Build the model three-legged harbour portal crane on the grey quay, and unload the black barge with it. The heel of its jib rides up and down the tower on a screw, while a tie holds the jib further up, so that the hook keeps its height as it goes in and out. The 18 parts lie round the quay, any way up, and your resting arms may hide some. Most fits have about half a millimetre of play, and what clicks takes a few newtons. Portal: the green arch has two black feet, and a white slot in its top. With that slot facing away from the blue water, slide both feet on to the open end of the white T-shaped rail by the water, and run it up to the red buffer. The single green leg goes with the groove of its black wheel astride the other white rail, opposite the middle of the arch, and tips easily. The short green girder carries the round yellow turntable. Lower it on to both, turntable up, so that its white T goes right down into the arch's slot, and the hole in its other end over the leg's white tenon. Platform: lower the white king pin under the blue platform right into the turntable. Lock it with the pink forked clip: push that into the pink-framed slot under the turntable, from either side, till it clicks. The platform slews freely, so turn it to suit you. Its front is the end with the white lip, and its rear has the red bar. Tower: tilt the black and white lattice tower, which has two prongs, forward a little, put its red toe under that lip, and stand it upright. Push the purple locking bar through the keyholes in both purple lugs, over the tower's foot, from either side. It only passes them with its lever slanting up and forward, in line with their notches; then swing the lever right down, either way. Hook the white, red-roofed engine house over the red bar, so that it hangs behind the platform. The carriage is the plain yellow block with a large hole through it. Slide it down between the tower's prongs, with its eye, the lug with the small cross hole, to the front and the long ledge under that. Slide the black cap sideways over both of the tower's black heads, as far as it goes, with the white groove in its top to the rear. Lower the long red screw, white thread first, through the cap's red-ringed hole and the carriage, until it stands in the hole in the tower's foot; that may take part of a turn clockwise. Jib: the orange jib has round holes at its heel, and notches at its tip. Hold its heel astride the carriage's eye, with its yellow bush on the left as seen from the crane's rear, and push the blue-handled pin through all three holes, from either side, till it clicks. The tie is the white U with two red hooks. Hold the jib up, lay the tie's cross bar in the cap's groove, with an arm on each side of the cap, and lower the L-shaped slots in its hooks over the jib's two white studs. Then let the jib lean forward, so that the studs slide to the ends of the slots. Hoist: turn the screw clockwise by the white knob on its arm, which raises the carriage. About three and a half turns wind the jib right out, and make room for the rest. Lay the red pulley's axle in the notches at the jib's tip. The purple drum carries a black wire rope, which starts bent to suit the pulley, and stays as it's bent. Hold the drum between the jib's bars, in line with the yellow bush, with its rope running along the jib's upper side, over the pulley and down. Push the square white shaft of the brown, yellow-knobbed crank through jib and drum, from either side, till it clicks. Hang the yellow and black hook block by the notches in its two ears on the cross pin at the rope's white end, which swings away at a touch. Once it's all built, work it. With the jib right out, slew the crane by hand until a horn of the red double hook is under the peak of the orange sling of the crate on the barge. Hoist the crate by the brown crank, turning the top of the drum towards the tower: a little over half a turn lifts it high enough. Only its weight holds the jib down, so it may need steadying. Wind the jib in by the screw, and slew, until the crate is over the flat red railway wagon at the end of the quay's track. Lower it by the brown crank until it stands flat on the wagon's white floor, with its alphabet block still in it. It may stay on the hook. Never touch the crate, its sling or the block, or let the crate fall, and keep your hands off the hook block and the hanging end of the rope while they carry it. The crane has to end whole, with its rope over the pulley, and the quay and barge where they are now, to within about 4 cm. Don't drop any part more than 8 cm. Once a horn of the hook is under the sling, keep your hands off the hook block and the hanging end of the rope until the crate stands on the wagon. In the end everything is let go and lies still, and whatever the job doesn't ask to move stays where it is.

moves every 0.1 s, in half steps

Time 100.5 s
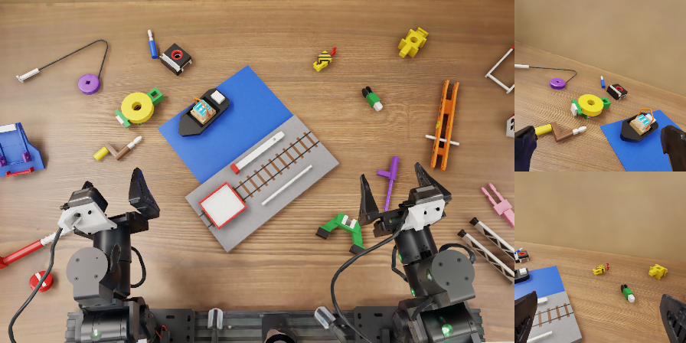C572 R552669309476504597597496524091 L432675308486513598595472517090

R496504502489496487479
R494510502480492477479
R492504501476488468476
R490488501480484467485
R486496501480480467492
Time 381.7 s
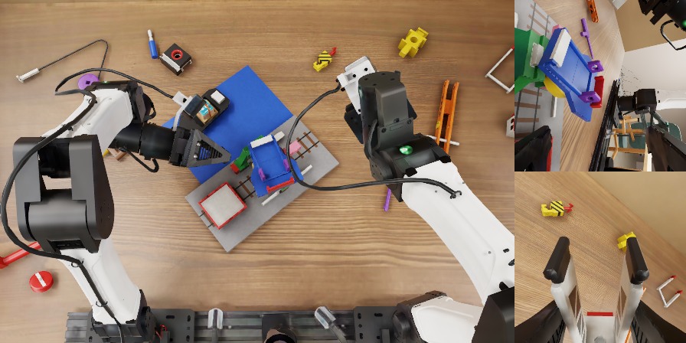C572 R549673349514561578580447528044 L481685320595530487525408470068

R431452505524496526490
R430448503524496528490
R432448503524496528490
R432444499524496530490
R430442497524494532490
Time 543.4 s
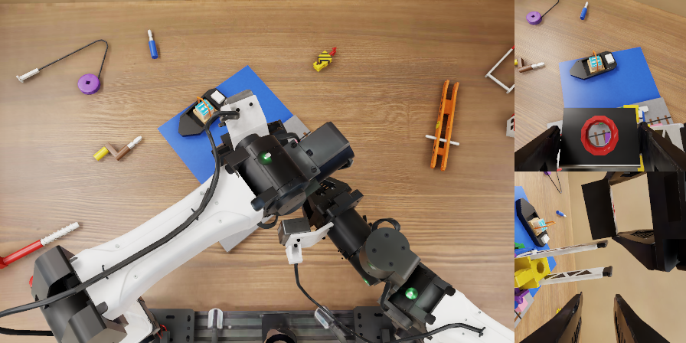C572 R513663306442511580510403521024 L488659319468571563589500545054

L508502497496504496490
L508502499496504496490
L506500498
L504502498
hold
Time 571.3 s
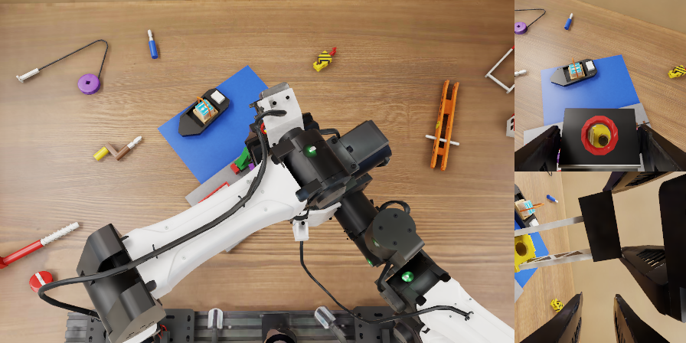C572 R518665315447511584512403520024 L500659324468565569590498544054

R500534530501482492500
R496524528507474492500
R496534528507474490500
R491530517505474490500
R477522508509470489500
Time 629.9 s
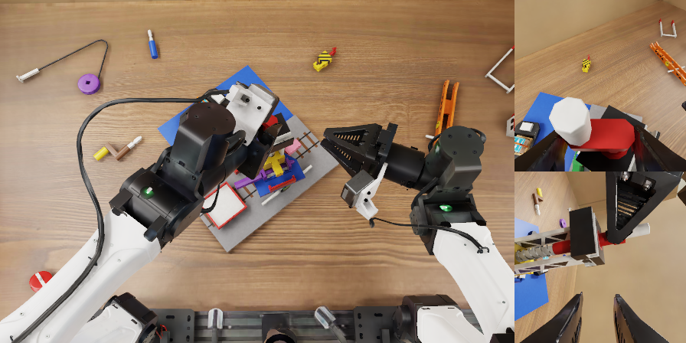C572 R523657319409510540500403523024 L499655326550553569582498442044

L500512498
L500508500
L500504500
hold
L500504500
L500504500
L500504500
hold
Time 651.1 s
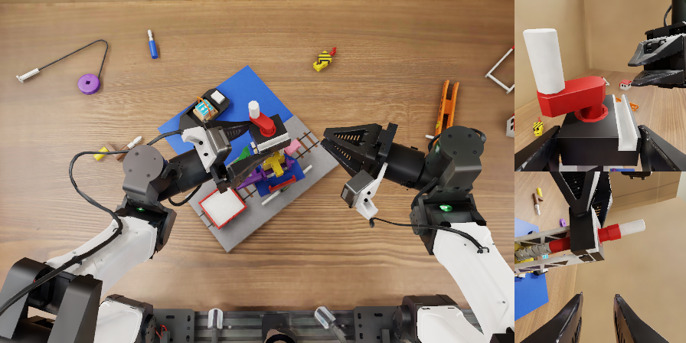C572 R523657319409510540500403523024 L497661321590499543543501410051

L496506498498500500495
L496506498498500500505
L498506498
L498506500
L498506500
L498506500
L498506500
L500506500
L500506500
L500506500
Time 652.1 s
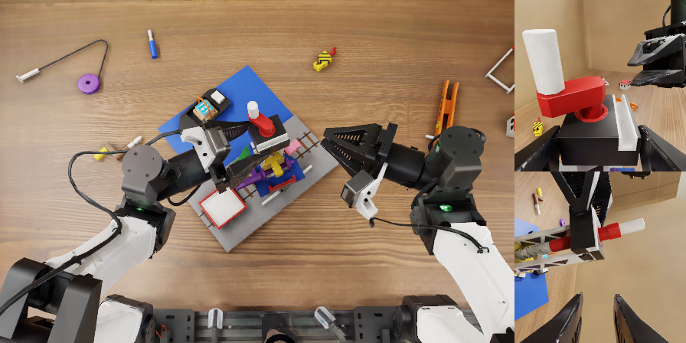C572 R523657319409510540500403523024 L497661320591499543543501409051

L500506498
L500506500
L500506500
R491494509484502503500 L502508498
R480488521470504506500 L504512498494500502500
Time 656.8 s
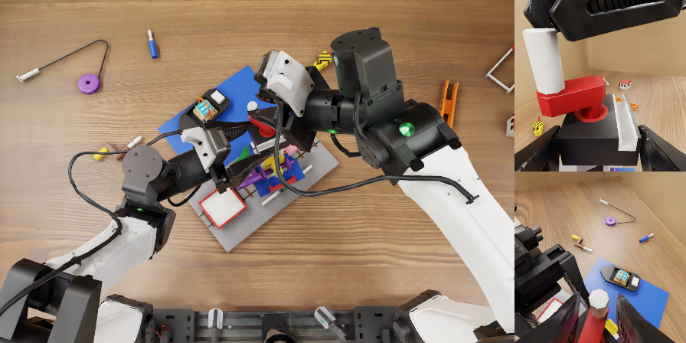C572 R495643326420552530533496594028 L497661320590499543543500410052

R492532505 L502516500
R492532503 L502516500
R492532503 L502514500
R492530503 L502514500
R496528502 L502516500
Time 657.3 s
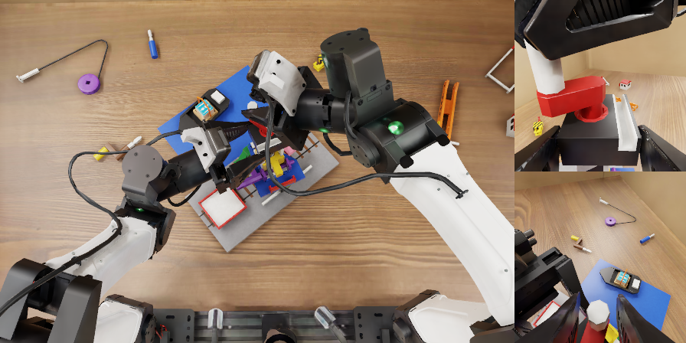C572 R493644327420552530533496594028 L497661320590499543543500410052

R500526502 L502514500
R502524500 L502516500
R502524500 L502516500
R502522500 L502516500
R502522498 L502516500
R502518498 L502514500
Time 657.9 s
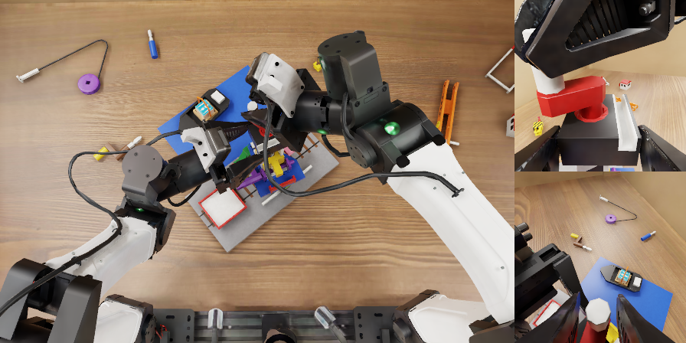C572 R493647328421553530533497594028 L497661320590499543543500410051

R502510500 L502516500
L502516500
L502514500
L502514500
L502514500
L502514500
R500500500502500500495 L502516500
R500500500502500500495 L502514500
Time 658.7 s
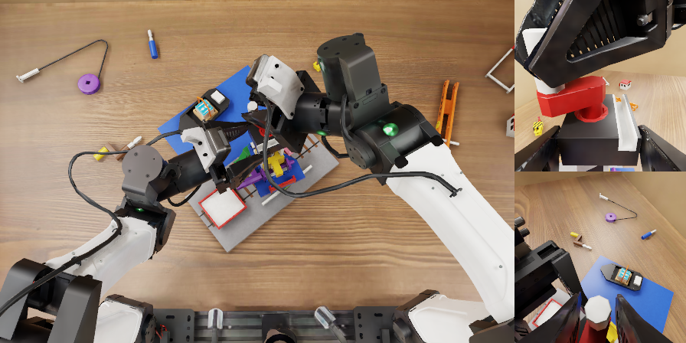C572 R493648328421553530533497594025 L497661320590499543543500410051

R500500500500500500495 L502514500
R500498500500500500495 L502514500
R500496500500500500495 L502514500
R500496500500500500495 L502516500
R500496500502500500495 L502516500
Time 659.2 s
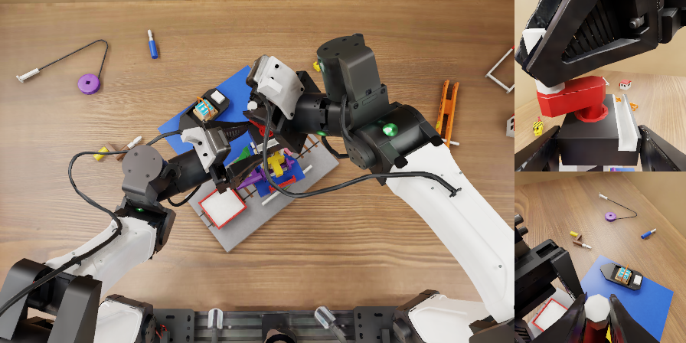C572 R493648328421553530534497594017 L497661320590499543543500410051

R500496500500500500495 L502516500
R500496498500500500495 L502516500
R500496498500500500495 L502516500
R500496498500500500508 L502516500
R500496500 L502514500
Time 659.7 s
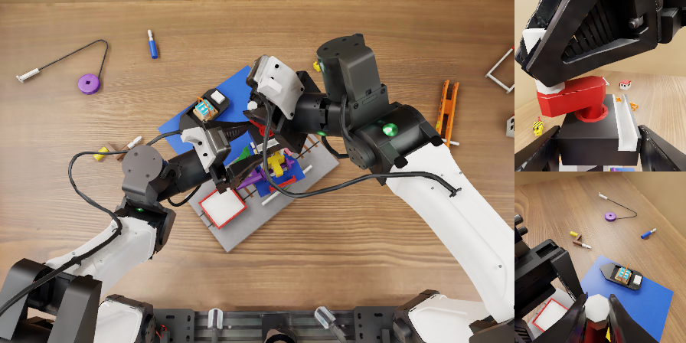C572 R493648328421553530534497594016 L497661320590499543543500410051

L502516500
L502516500
R500496500 L502514500
R500496500 L502514500
R498496500 L502514500
R498496500 L502516500
R498496500 L502514500
R498496500 L502514500
R498496500 L502514500
L502514500
L502516500
R498498496 L502514500
R498500494 L502516500
R495498484 L502514500
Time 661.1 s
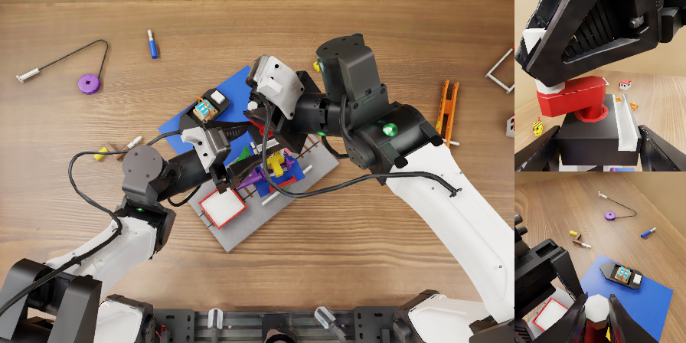C572 R493648328421554530534497594016 L497661320590499543543500410051

R494496474 L502516500
R497496464 L502514500
R499494452 L502516500
R510492449500496504500 L502516500
R521490451 L502514500
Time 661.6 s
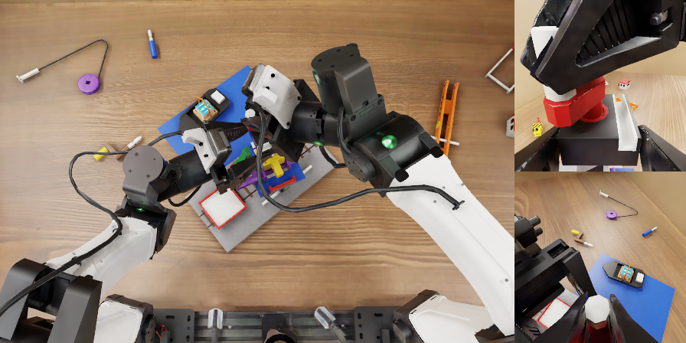C572 R493648324422555531535496594016 L498661320591499542542502409051

R529492458 L500516502494498502500
R531492460 L498516504490498499500
R528492470 L498516502490498499500
R523494486 L500516500492500501500
R523500490 L500516498494502502500
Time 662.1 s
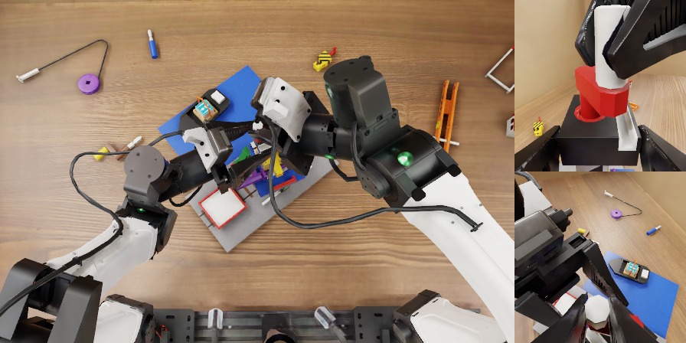C572 R495646319422554530534496594016 L498661320590500543543501410051

R519508491 L500514498494502502500
R519512491 L500514498494502502500
R515516493 L500514498494502502500
R512516495 L500514498494502502500
R510514495 L500514498494502502500
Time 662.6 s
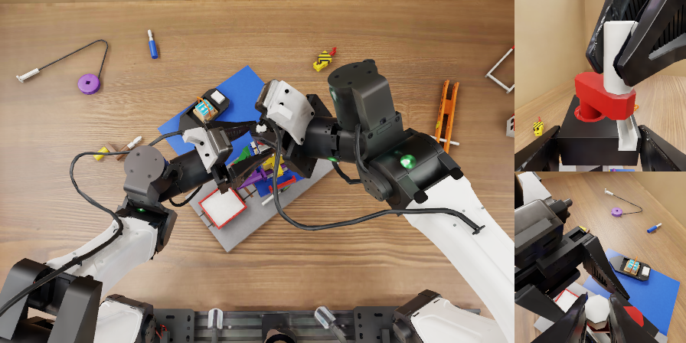C572 R497648318422554530534497594016 L498661320590500543543501410051

R510512495 L500514498494502502500
R510510495 L500514498494502502500
R510508495 L500514498
R510506495 L500514498494502502500
R510506495 L500514498494502502500
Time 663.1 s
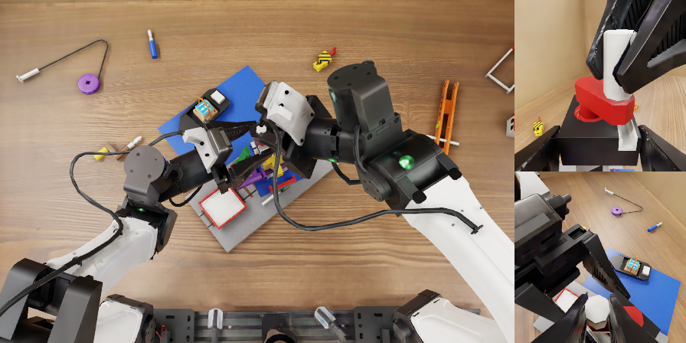C572 R497648318422554530534497594016 L498661320590500543543501410051

R510506495 L500514498494502502500
R506502496 L500514498494502502500
R506502496 L500514498
R504502498 L500514498494502502500
R504502498 L500514498494502502500
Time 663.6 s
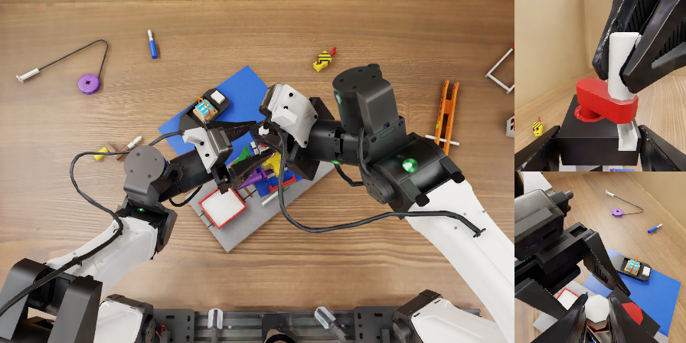C572 R498649318421553530533497594016 L498661320590500543543501410051

L500514498
L500514498
L500514498494502502500
L500514498
R496502500 L500514498
R494502498 L500514498
R484504501 L500514498
R476506504 L500514498494502502500
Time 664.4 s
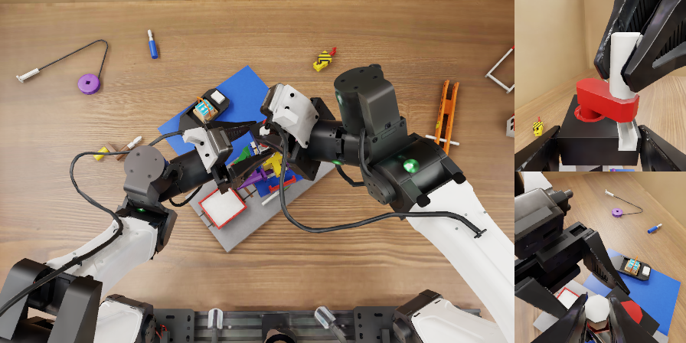C572 R498649318421553530534497594016 L498661320590500543543501410051

R471508514 L500514498
R464510522 L500514498
R466510530 L500514498
R474506534 L500514498
R480506535 L500514498
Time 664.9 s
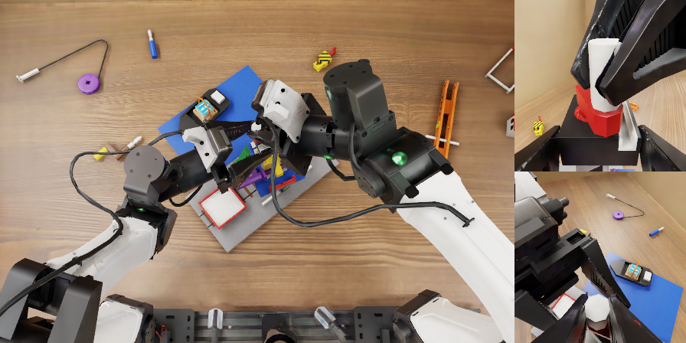C572 R494649320420552529532498595016 L498661321590500544544500410051

R483506537 L500514498
R485506537 L500514496
R491504537 L500514498
R494504534 L500514498
R498504534 L500514496
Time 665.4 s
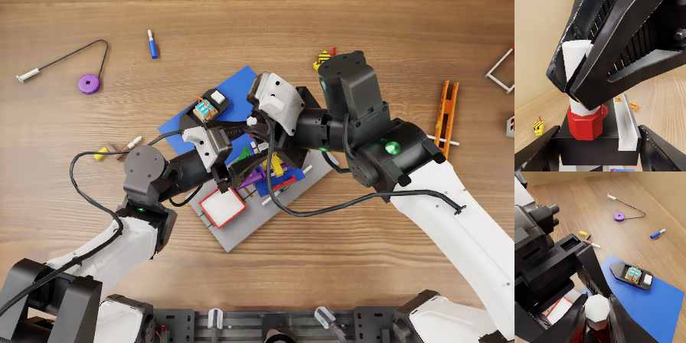C572 R493649322419552527531498595016 L498661321590500544544500410051

R499504536502506496500 L500514496
R499504536502506496500 L500514496
R502504534502508496500 L500514496
R502504532502508496500 L500514496
R502504530502508496500 L500514496
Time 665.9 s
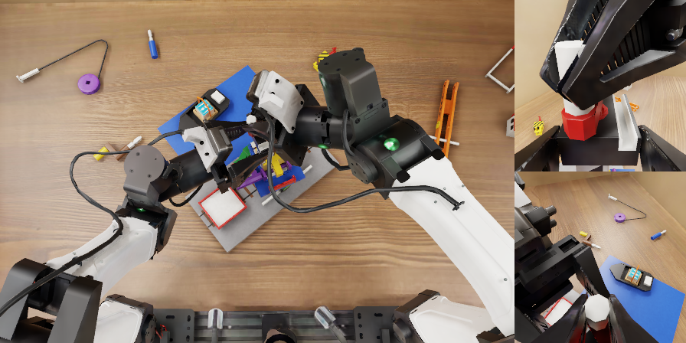C572 R493649323419552526530498595016 L498661321590500544544500410051

R502504530502508496500 L500514496
R502504530502508496500 L500514498
R502502526502508496500 L500514496
R503502520502506496500 L500514496
R503502516502506496500 L502514496
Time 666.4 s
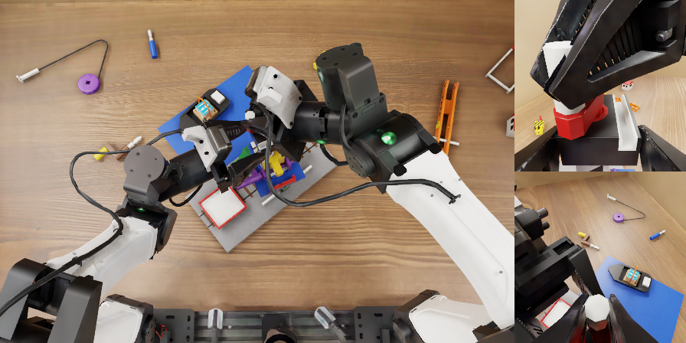C572 R492649324419552526530499595016 L498661321590500544544499410051

R505502514502506498500 L502516494
R505502512502506498500 L502516494
R505502510502506498500 L502516494
R505502510502506498500 L502516494
R505502508 L502516494
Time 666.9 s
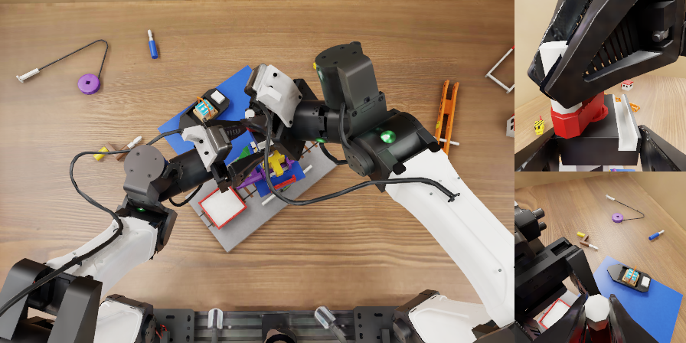C572 R492649325419552527531498595016 L497661321590500545545499410051

R505502508 L502516494
R504502506 L502516494
R500502494 L500516494
R499502492 L500514496
R499502492 L500514496
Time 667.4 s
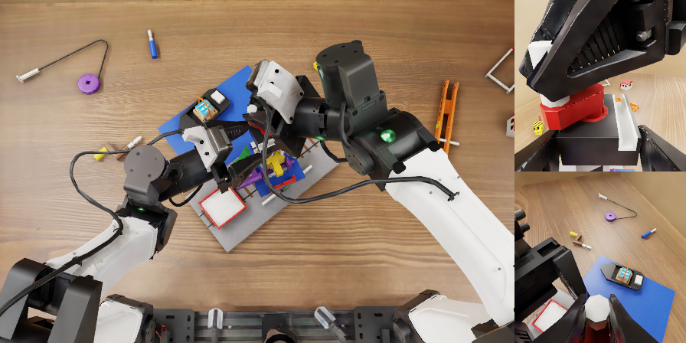C572 R493649327421553531534497594016 L498661321590500544544500410051

R499502492 L500514496
R499502492 L500514496
R499502492 L500514496
R499502492 L500514496
R499502492 L500514496
R504500500 L500514496
R509500509 L500514496
R517500515 L500514496
R523498522 L500514496
R531498520 L500514498
R528500506498494500500 L500514496
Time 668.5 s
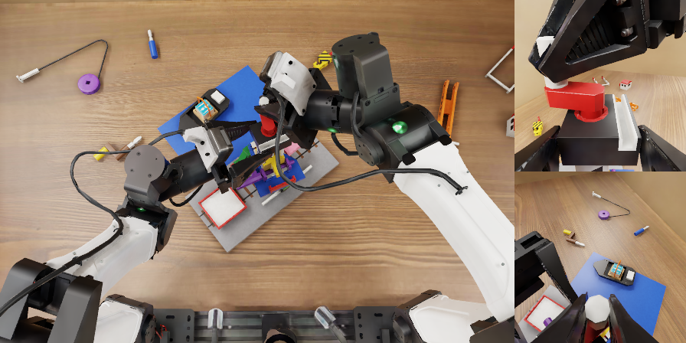C572 R498649330421553532536496593016 L498661321590500543543500410051

R526500496498492500500 L500514496
R533500490498494500500 L498514498
R531500480 L498514496
R532500472 L498514498
R529500462 L498514498
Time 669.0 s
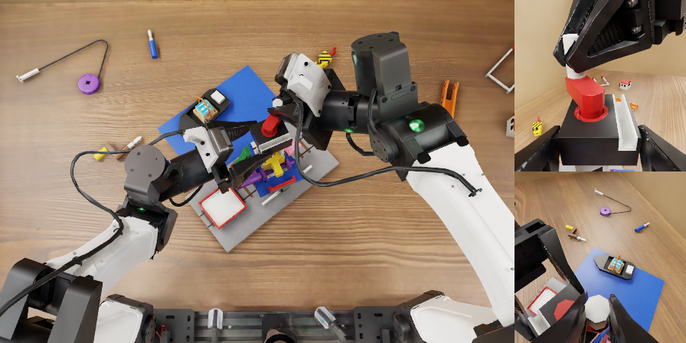C572 R503649329421553531534497594016 L498661320590500543543500410051

R517502457 L498514498
R509502461 L498516498
R503502462 L498516500
R497502464496494502500 L498516500494500502500
R493502461496494502500 L498516500494498502500
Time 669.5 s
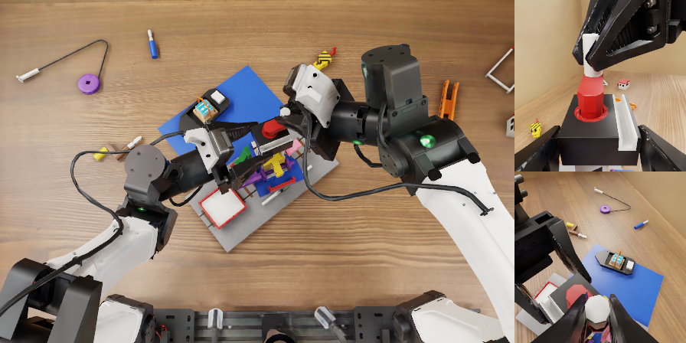C572 R505649326422553532535495593016 L498661320591500542542502409051

R491502461496494502500 L496516502492498499500
R487504459496494502500 L496516502492498499500
R483504461496494504500 L496516502492498499500
R484504467496494504500 L496516502492498499500
R484502471494492504500 L496516502492498499500
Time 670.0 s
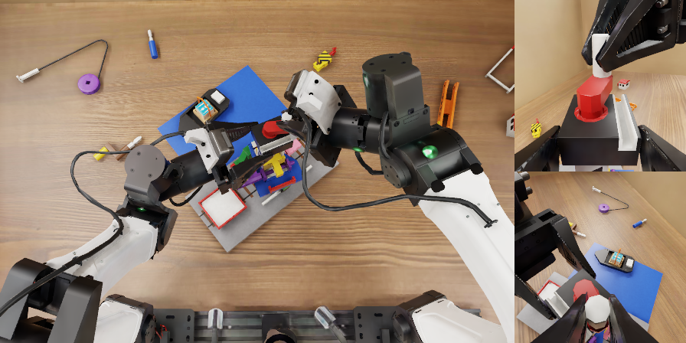C572 R506649324422553534537494593016 L498661320591500542542502409051

R484502471494490504500 L496516502492498499500
R482502471494490504500 L496516502492498499500
R482502471494490504500 L496516502492498499500
R484502471494490504500 L496516502492498499500
R484502473496490504500 L496516502492498499500
R486502475496490504500 L496516502492498499500
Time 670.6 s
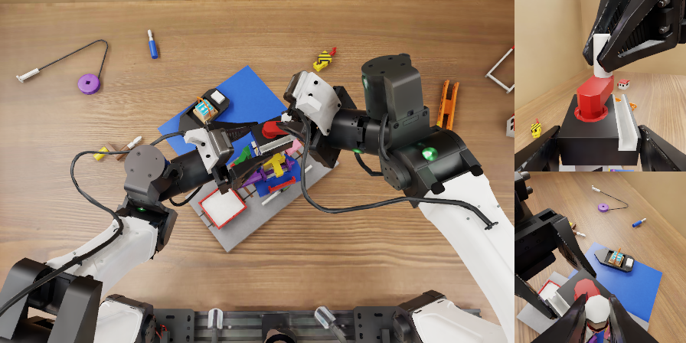C572 R506649323423553535538494592016 L498661320591500541541502409051

R486502477496490504500 L496516502492498499500
R485502479496490504500 L496516502492498499500
R487502481496490504500 L498516504492498499500
R487502483496492504500 L498516504492496501500
R487500485496492504500 L498516504492496499500
R489502485496492504500 L498514504492496499500
R489500487496492504500 L498516504492496499500
R489500487496492504500 L498516504492496499500
R489500487496492504500 L498516504490496501500
R489500487498492504500 L498516506490496501500
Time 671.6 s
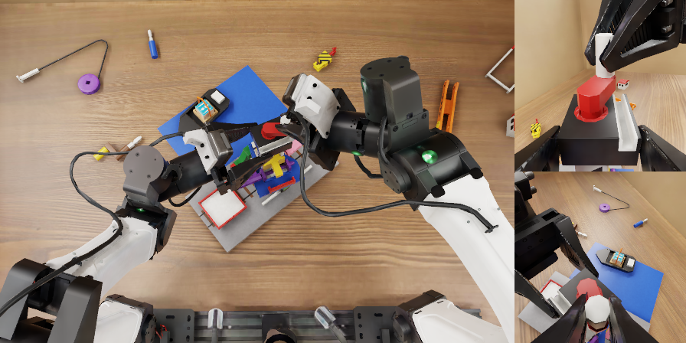C572 R506649322423553534537494593016 L498661319591500541541502409051

R489500489498492504500 L498514506492496499500
R491500489498494504500 L500514506492496499500
R491502489496494504500 L500514506492496499500
R491502489496494504500 L500514506492496499500
R491502489496494502500 L498514506492496499500
R491502489496494502500 L498514506492496499500
R491500491498494504500 L498514506492496499500
R491500491498494504500 L500516506492496499500
R491502489496494502500 L500516506492496499500
R493502489496494502500 L500514506492496499500
R491500491498494504500 L498512506492496499500
R491500491498494504500 L498512506492496499500
R493500491496494504500 L498514506492496499500
R493502491496494502500 L500514506492496499500
R492500493498494502500 L500516506492496499500
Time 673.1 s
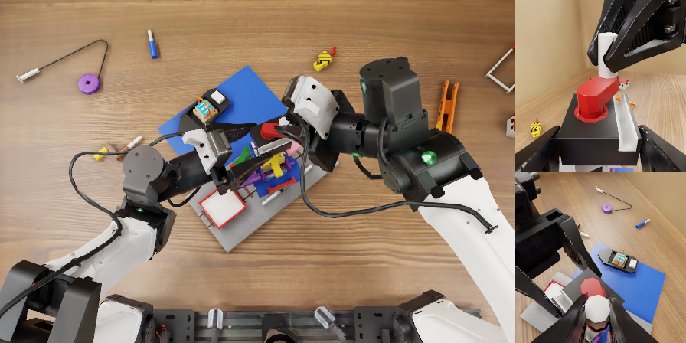C572 R505649322422553533536495593016 L498661319591500541541502409051

R492500493498494502500 L498514506492496499500
R494500498 L498514506492496499500
L500514506494498500500
L500514504494498500500
L500512504494498500500
L500510504494498500500
L500510504494498500500
R498500500 L500512504494498500500
R498500496 L500512504494498500500
R491502489 L500512504494496500500
R483502483 L500512504494496500500
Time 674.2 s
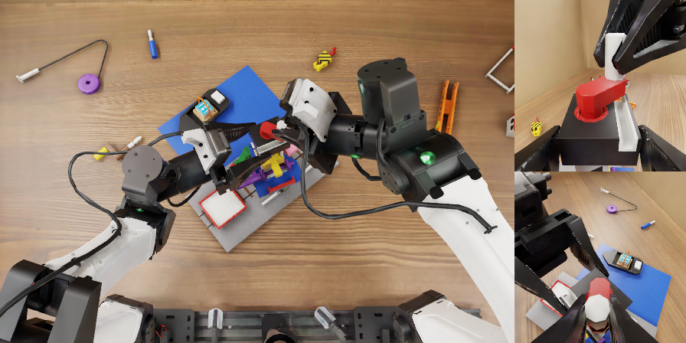C572 R504649320421553531534495594016 L497661320591500541541501409051

R473504480 L500512506494496500500
R464504477 L502514506494496502500
R455506483 L502512506494496502500
R449506486496496504500 L504512506494496502500
R444506492496492504500 L508512505
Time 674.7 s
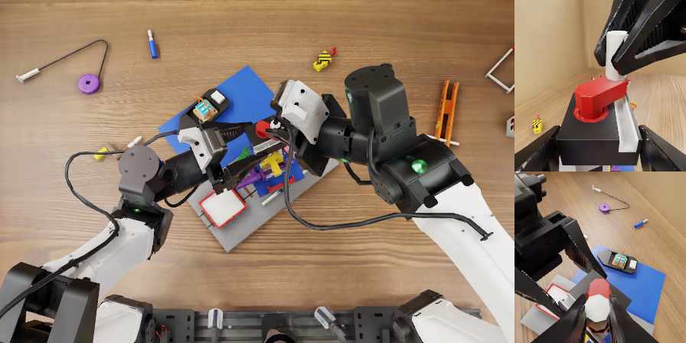C572 R502649321424554537540493592016 L496661320590500543543499410052

R440508498494488506500 L510512505
R441506508494486506500 L512512501
R445502514496486506500 L514512499
R452504521496486506500 L518512495
R464504528498488504500 L519512493504506504500
